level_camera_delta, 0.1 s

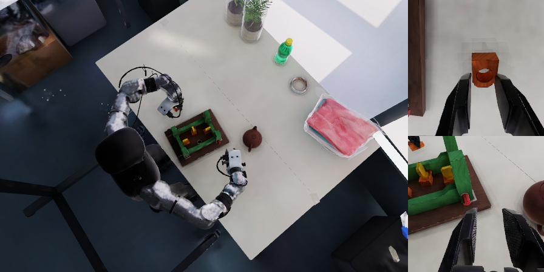R 105 1157 243, -11 50 86, 99 0 13, 27. L -131 1211 469, 0 100 1, -69 0 72, 24. Camera 1257, -1 97 26, 100 1 0

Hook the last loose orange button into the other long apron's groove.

R500500500500500500501 L516476469498468500476
